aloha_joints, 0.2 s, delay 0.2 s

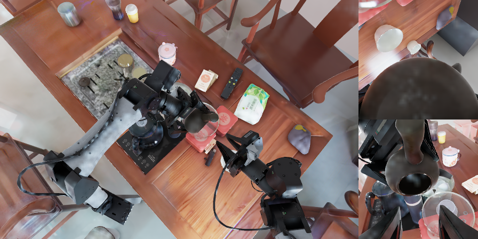R joints 31 85 64 3 -33 -2, 340 4 293, 40 88 -25, 89 -44 -13, 37. L joints -12 102 100 -61 44 -74, 377 108 265, 18 -75 -64, 71 -35 61, 90. Camera 150 60 896, 30 14 -94, 43 -90 0
[-0.217, 1.778, 1.751, -1.065, 0.763, -1.295, 0.92, 0.543, 1.484, 1.121, 0.058, -0.575, -0.032, 0.38]

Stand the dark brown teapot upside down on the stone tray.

[0.031, 1.790, 1.876, -1.110, 0.556, -1.023, 0.79, 0.738, 1.574, 1.131, -0.397, 0.030, -0.073, 0.28]
